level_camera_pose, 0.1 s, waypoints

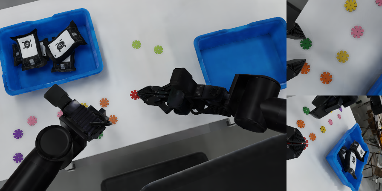R -2 894 206, -79 57 20, 33 14 93, 1. L -145 955 112, 1 100 2, 64 -2 77, 43. Camera 1008, 0 97 22, 100 0 0
R500724302421557520533514593001 L464739278501600502564498577043

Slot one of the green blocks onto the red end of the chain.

R500723303420557518533518593000 L462741276500600501565499576044
